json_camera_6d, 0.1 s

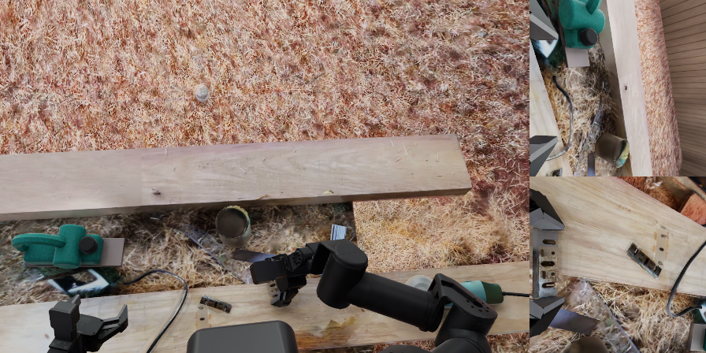R 14 282 1180, -46 49 74, -28 -87 41, 82. L -366 282 1051, 18 -50 85, 98 17 -11, 107. Camera 1264, -2 -42 -91
{"right": {"position": [0.014, 0.282, 1.180], "rotation": [-0.843, 0.021, -0.537, -0.281, -0.869, 0.408], "gripper": 0.082}, "left": {"position": [-0.366, 0.282, 1.051], "rotation": [0.088, -0.851, -0.518, 0.981, 0.165, -0.105], "gripper": 0.107}}

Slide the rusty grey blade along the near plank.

{"right": {"position": [0.014, 0.284, 1.181], "rotation": [-0.843, 0.011, -0.538, -0.274, -0.869, 0.412], "gripper": 0.096}, "left": {"position": [-0.366, 0.282, 1.051], "rotation": [0.088, -0.851, -0.518, 0.981, 0.165, -0.105], "gripper": 0.107}}
